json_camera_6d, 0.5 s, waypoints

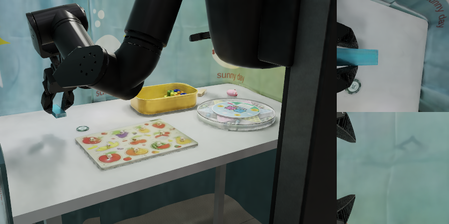R 118 -303 1512, -60 0 80, 78 -21 59, 92. L -341 -7 1121, -31 61 73, 84 -19 51, 31. Camera 465, 0 -94 -34
{"right": {"position": [0.118, -0.303, 1.512], "rotation": [-0.166, -0.977, -0.131, 0.782, -0.212, 0.586], "gripper": 0.092}, "left": {"position": [-0.341, -0.007, 1.121], "rotation": [-0.455, -0.767, 0.453, 0.837, -0.193, 0.513], "gripper": 0.031}}

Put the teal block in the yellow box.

{"right": {"position": [0.118, -0.303, 1.512], "rotation": [-0.166, -0.977, -0.131, 0.782, -0.212, 0.586], "gripper": 0.092}, "left": {"position": [-0.196, -0.056, 1.248], "rotation": [-0.415, -0.800, 0.433, 0.858, -0.186, 0.479], "gripper": 0.019}}
